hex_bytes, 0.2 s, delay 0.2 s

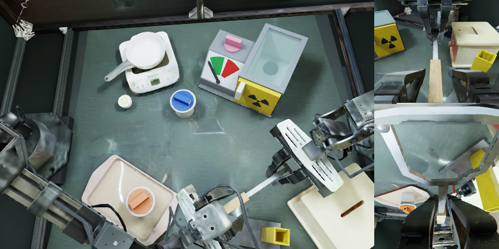R 140 590 103, -42 87 -26, 52 -1 -85, 10. L 64 596 55, 77 43 47, 52 1 -86, 37. Camera 732, -6 93 36, 100 7 0

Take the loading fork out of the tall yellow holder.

800800800800800800FFF7FA803806800800800E11
